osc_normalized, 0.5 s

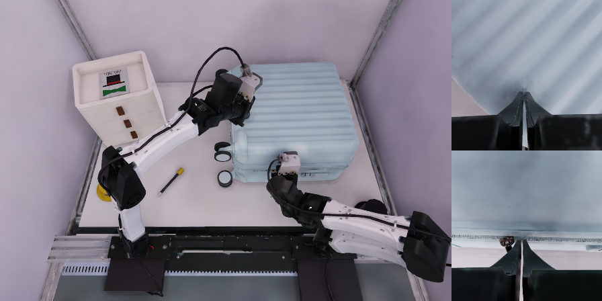R 223 -169 126, 93 5 -35, 5 -100 1, 0. L 370 -61 266, 61 -57 -56, -68 -73 0, 0. Camera -198 -24 971, 52 4 -85, 1 -100 -4

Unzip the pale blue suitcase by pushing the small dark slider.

[0.002, 0.104, -0.001, -0.008, 0.004, -0.001, 1.00, 0.000, 0.000, 0.000, 0.000, 0.000, 0.000, 1.00]
